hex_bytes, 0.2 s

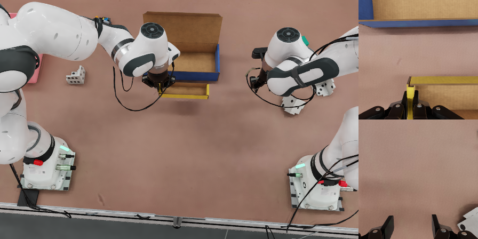R 370 1082 605, 6 100 0, 99 -6 8, 56. L -61 1056 589, 3 100 0, 100 -3 -5, 10. Camera 1166, 1 92 39, 100 -2 0

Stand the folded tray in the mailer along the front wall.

8E2A9A84980180874246FA837C27B680980E7CFFFF
